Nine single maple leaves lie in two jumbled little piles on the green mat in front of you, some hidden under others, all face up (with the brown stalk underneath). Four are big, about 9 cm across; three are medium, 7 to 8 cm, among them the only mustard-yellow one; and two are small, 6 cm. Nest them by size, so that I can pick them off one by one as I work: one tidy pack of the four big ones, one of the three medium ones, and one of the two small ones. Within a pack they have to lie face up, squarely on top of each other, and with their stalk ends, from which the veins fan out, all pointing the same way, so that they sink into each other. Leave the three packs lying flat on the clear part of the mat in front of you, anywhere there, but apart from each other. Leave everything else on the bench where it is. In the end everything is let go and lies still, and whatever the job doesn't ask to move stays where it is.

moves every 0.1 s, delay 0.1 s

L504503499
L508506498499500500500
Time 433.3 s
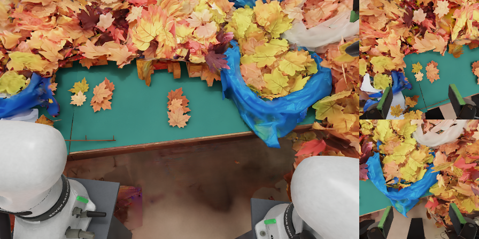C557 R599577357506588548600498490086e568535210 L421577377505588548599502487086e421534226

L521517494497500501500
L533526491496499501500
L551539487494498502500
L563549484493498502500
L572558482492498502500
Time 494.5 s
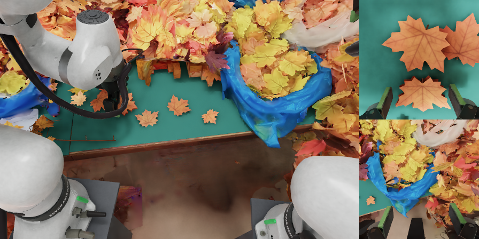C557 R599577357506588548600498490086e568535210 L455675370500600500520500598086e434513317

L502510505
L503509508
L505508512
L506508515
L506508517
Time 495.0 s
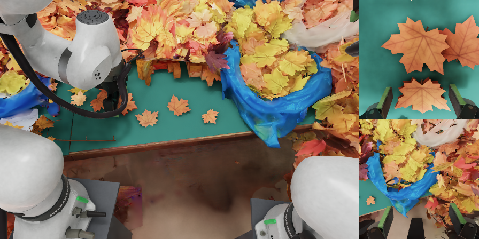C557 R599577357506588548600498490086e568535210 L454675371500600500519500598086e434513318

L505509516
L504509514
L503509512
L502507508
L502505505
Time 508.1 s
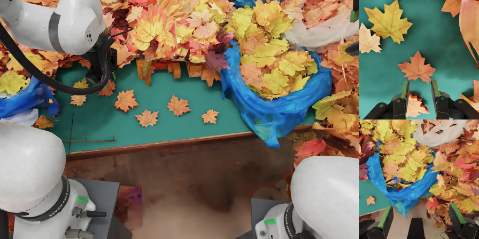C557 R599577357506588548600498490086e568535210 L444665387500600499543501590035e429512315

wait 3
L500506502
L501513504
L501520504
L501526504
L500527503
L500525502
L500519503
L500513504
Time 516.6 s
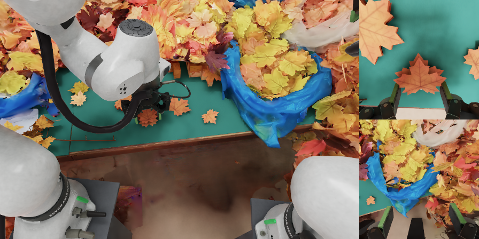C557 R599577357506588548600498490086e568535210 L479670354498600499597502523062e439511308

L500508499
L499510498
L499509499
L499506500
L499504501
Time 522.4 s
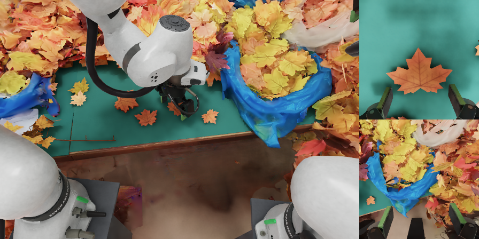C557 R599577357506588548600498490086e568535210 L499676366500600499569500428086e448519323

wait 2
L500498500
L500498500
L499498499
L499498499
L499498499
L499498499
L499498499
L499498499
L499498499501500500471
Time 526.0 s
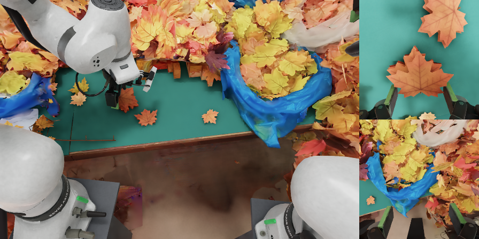C557 R599577357506588548600498490086e568535210 L454666372489599501482499402072e432510309

L499506506
L499506505
L499505504
L500503502
hold
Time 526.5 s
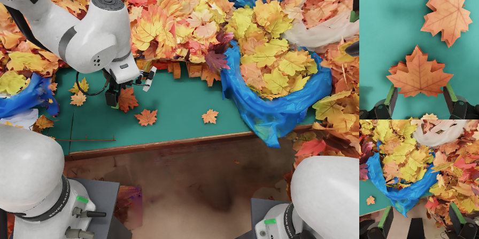C557 R599577357506588548600498490086e568535210 L454668373489599500481498402072e432511311

hold
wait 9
L499501500
L498503501500498500490
L498507500
L499510500
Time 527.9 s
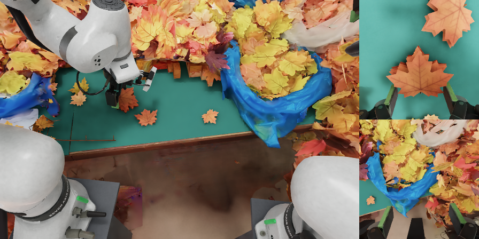C557 R599577357506588548600498490086e568535210 L454668374489599500481498402072e433511313

L499511500
L500511499
L499510499
L499509500
L499507500
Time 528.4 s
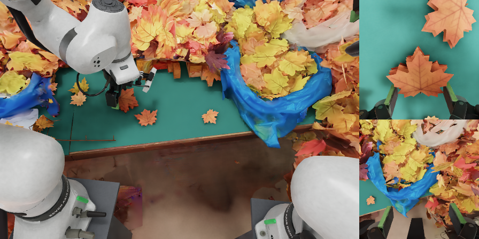C557 R599577357506588548600498490086e568535210 L454669373489599500480498402072e433511314

L499507500
L499506501500499500514
L499506501500499500514
L500505501500499500514
L501503501500499500506
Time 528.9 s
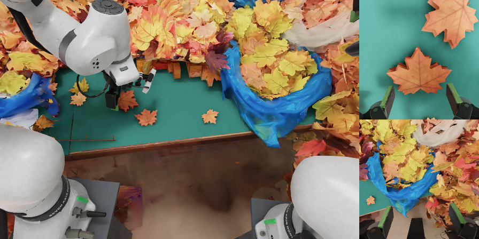C557 R599577357506588548600498490086e568535210 L453671373489599500481498402083e433512315

L502498501
L502494501
L502489501
L501485500
L482484499499504500500
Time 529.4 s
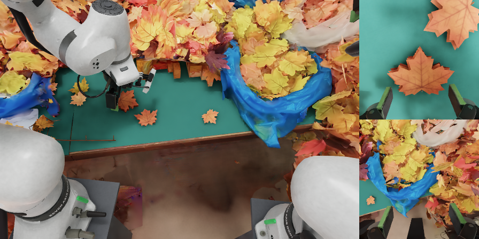C557 R599577357506588548600498490086e568535210 L453671374489599500482498402086e432512316

L463483498498508499500
L432482497496514498492
L409481495495517497492
L409481493496517497485
L421481491497516497491
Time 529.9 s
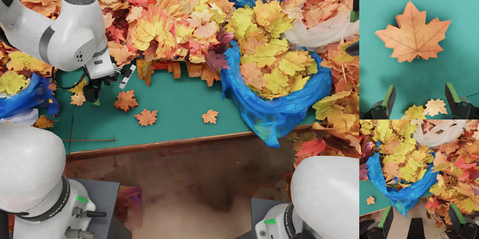C557 R599577357506588548600498490086e568535210 L435668377491600499471497404076e428511313

L454485489497512497494
L481488488498508498500
L499491488498505498500
L505492488498503499500
L505492489498502499500
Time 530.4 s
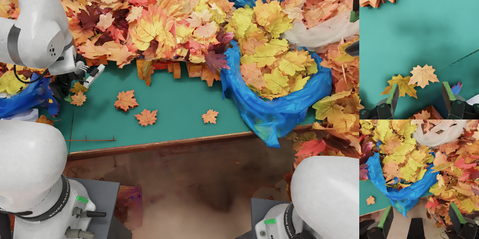C557 R599577357506588548600498490086e568535210 L418666377493600499461496408068e423510309

L505492489
L505492491
L503494494
L502496496
L501499499
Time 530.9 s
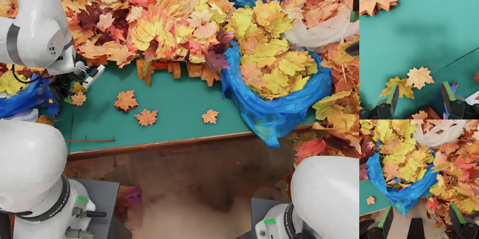C557 R599577357506588548600498490086e568535210 L419664375494600498459495409068e423509306

L500501500
L500502501
L499502501
L499502501
L499502501
L499502501
L499502501
L499502501
L499502501
L499509503
L498517506
L497523507
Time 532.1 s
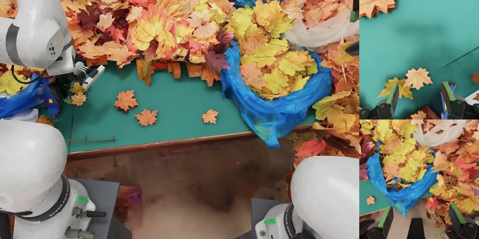C557 R599577357506588548600498490086e568535210 L420664374494600497459495409068e424509306

L497527509
L497527509
L496525508
L496519506
L496513505
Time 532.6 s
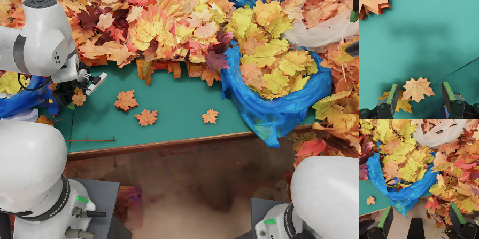C557 R599577357506588548600498490086e568535210 L420672373494600495458493409068e424511315

L496508506
L497504507
L497501508
L497501508
L497501508
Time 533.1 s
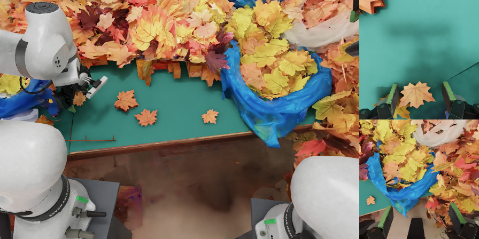C557 R599577357506588548600498490086e568535210 L419675373494600495458493409068e424513318

L497501508
L498501506
L499501504
L500501502
hold
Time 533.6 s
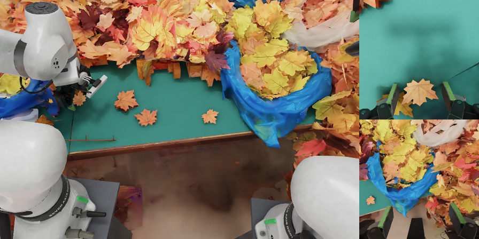C557 R599577357506588548600498490086e568535210 L419675374494600497459495409068e423513319

hold
hold
hold
hold
L500499500499500500469
L500499500499500500469
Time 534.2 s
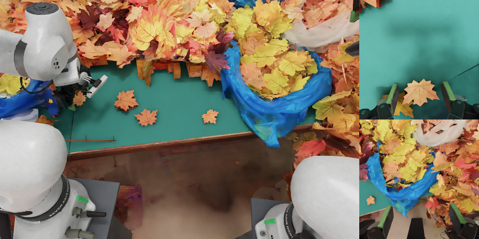C557 R599577357506588548600498490086e568535210 L419675375494600497459495409067e423513319

L500499499499500500472
L500500499499500500481
L500493498499500500483
L500486498499500500483
L501473498499500500483
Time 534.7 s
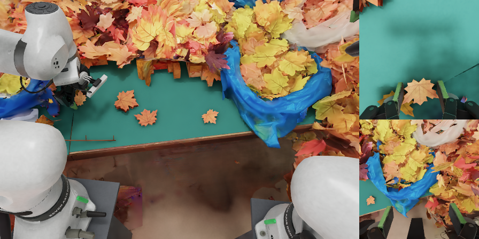C557 R599577357506588548600498490086e568535210 L419675375494600498459495409054e423513318

L503460498
L513456496501493500490
L523458493502487500490
L542469488503474499490
L558481482504464498490
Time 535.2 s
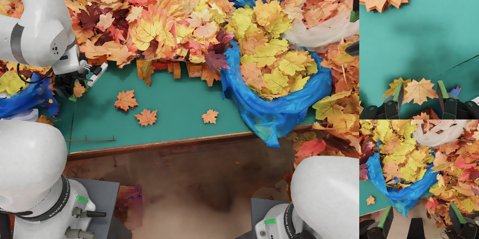C557 R599577357506588548600498490086e568535210 L421665377493600498468496405054e424510309

L576490478505453497490
L586494476505445497490
L592496477506439496490
L596496479507435495490
L600496480507431494490
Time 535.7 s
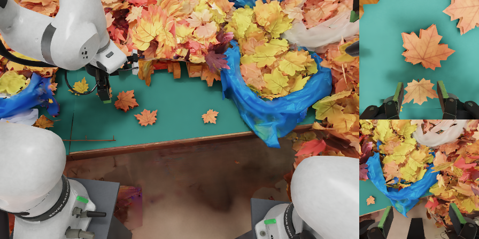C557 R599577357506588548600498490086e568535210 L448662373495600501525502403054e430508303

L605496481507427493490
L610497482507423492490e522505509
L618499483506419490490e524507519
L626501482506415489490e527511529
L634503481505410487490e532514536
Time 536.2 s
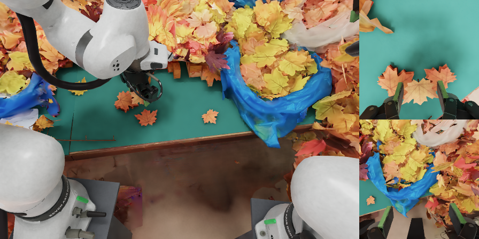C557 R599577357506588548600498490086e568535210 L475660368498600506579505439054e435509302

L635506481504411486490e536518541
L620507482503422487490e534517538
L622509481503421486490e540520539
L605509483502432488490e537519534
L599514484502436488490e541522534
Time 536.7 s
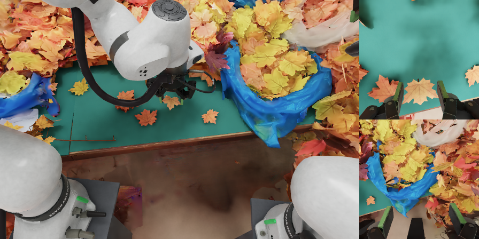C557 R599577357506588548600498490086e568535210 L500660365501599510600500496054e441511308

L593520486501439489490e546525532
L577521491501450491490e543525529
L562522496500461493490e540524525
L541522499500475496490
L522520503500487498490
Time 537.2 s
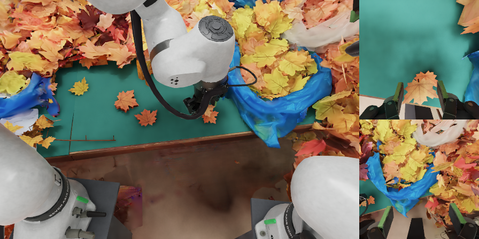C557 R599577357506588548600498490086e568535210 L525664360505599513586489549054e451517316

L508515504500494499490
L502510503
L503505501
L505501500
L506499499
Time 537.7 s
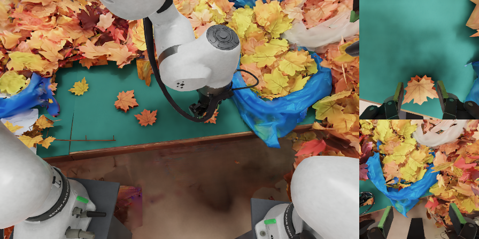C557 R599577357506588548600498490086e568535210 L527670361503599513582490557054e456520320

L506499499
L506499499
L506499499
L505499499
L503499499
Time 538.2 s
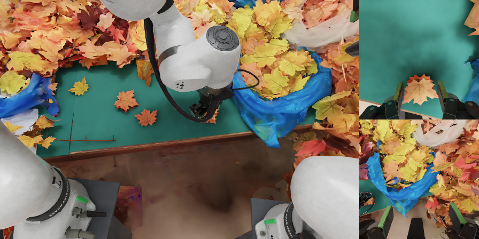C557 R599577357506588548600498490086e568535210 L528670361504599513582489556054e456521320

hold
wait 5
L501503500
L501506501
L501509501
L502511501
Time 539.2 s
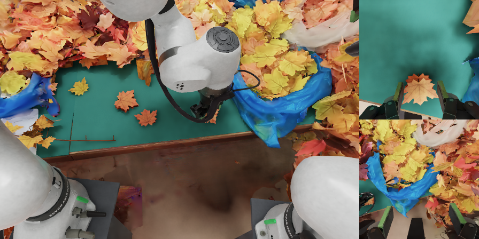C557 R599577357506588548600498490086e568535210 L528670361505599514582488556054e457521320

L502510501
L503509501
L503506501
L503503501
L503502501500500500517
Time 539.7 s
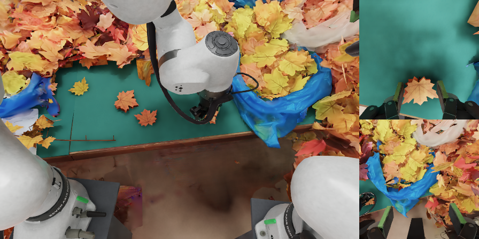C557 R599577357506588548600498490086e568535210 L528673361505599514582488556054e458522321

L503502501500500500517
L503502501500500500517
L502502500500500500508
L500498500
L499493500
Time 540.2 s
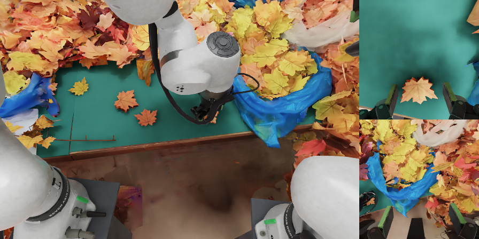C557 R599577357506588548600498490086e568535210 L529673361505599514582488556071e459523322

L499487500
L498482500
L496472498
L494464495
L480462493
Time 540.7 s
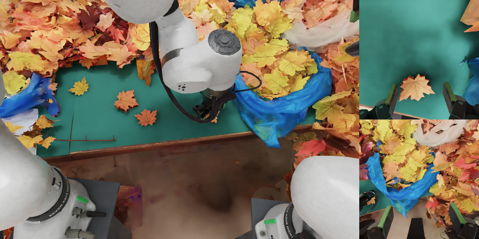C557 R599577357506588548600498490086e568535210 L531671362507599514581486557071e458522321

L465465490499500503500
L442474488498499504500
L425482488497499504500
L407487491497498504500
L397489494497497503500
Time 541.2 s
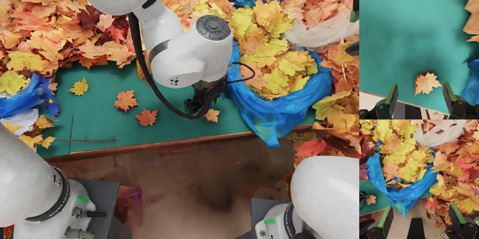C557 R599577357506588548600498490086e568535210 L521664361506599512580488559071e450516315

L392490497497497502500
L390490499497497502500
L390490502498497501500
L391490506498498501500
L393490510499498501500
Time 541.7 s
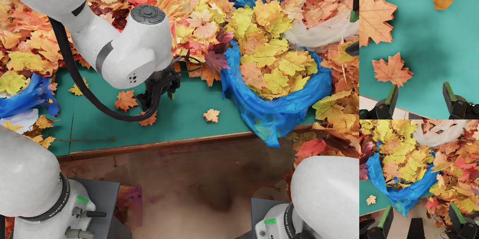C557 R599577357506588548600498490086e568535210 L485663364503600506577494564071e438510306

L395491512498497501500
L398492515498497501500
L401494517496497501500
L407497518495498501500
L412500519495498501500
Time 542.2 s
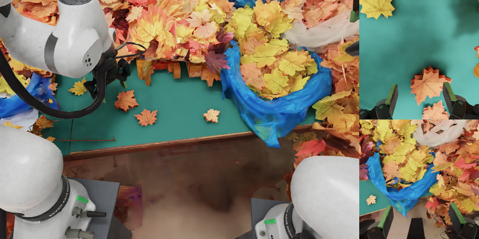C557 R599577357506588548600498490086e568535210 L447662374501600505573496569071e429508303

L427505520495499501500
L439511521494500501500
L459514516494501500500
L474515513494501500500
L488512505495501499500
